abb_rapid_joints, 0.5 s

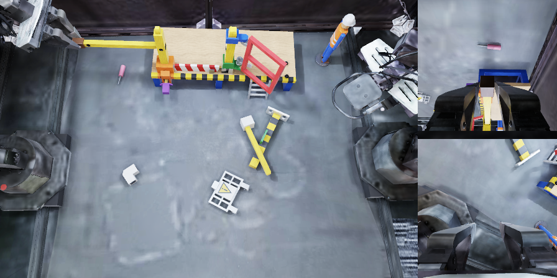R joints -34 -37 37 0 88 -61, 94 -326 211, 1 1 -100, 89 46 1, 32. L joints 85 -8 31 -33 70 -81, 284 327 162, -5 -50 -86, 100 -6 -2, 17. Camera -177 20 787, 31 -1 -95, -3 -100 0
T_ROB_R: MoveAbsJ [-33.9,-36.6,36.7,0.2,88.4,-60.6], vmax, fine, tool0;
T_ROB_R: g_MoveTo 32.0;
T_ROB_L: MoveAbsJ [84.8,-7.7,30.5,-32.5,69.5,-80.6], vmax, fine, tool0;
T_ROB_L: g_MoveTo 17.3;

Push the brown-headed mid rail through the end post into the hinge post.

T_ROB_R: g_MoveTo 31.8;
T_ROB_L: MoveAbsJ [82.0,-7.5,30.3,-32.8,68.2,-82.8], vmax, fine, tool0;
T_ROB_L: g_MoveTo 0.0;
